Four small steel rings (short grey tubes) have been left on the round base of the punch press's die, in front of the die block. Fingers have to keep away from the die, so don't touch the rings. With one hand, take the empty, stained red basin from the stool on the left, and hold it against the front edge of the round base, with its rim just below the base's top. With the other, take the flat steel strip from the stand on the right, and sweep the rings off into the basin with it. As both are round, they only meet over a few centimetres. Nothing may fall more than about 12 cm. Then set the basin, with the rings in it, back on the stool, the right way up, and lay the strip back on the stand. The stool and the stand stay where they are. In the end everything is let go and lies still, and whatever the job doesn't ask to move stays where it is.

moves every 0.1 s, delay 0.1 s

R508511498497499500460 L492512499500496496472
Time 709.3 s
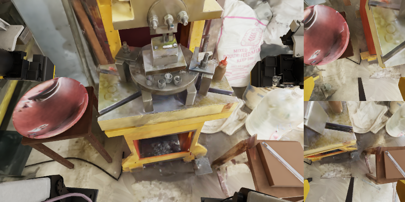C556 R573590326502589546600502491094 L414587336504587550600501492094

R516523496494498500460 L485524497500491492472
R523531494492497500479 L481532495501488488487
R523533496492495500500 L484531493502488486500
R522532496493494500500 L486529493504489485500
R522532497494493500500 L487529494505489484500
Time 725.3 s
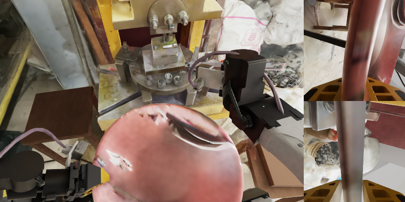C556 R554599349528536589494408539021 L465624275584551515549414515014

L500501523505487503490
L499499521505488503490
L499498521506488502490
L499497521506488502490
L499497522506488502490
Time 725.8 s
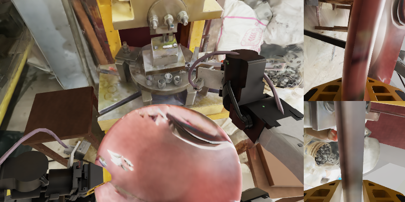C556 R554599349528536589494408539021 L466625276584552517550415516014

L498498520505489503490
L498498516504491502490
L498496513504492501490
L498494511504494499490
L498494509503495499490
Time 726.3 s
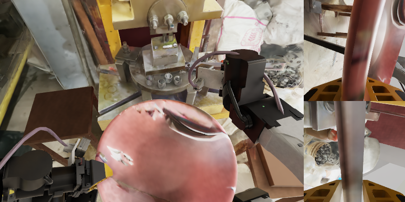C556 R554599349528536589494408539021 L466626279581554523552416517014

L499495504
L499495501
L500495500
L500495500
L500495500
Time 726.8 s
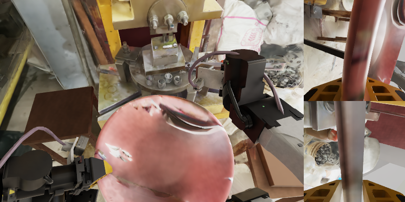C556 R554599349528536589494408539021 L465626281580554527551416517014

L500495499
L500497498
L501498498
L500500498
L500500498
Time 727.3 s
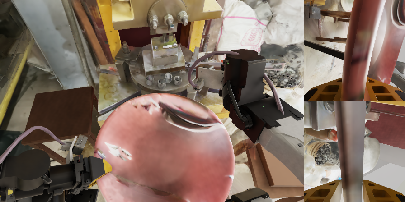C556 R554599349528536589494408539021 L465625281580553527550415517014

hold
R494505494501507501490 L503512500
R488511489501513501490 L504523502501500500490
R493511490501513501490 L504526502
R501514488501517501490 L505531504499499505490
R503514487501519501490 L508530506498498506490
R502514488501515500490 L508525505498499505490
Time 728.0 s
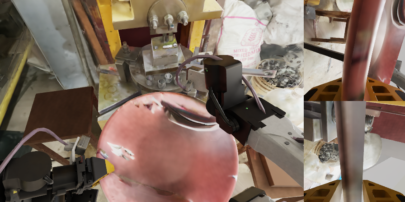C556 R547603346537536585499408540021 L468626282583548528546412515014

R504510491502513501490 L508524506498498506490
R506507492503511501490 L508523506498498506490
R505508494501509500490 L506522504498498506490
R505509496500506499490 L504521504498498506490
R505510497500505499490 L504520504498498506490
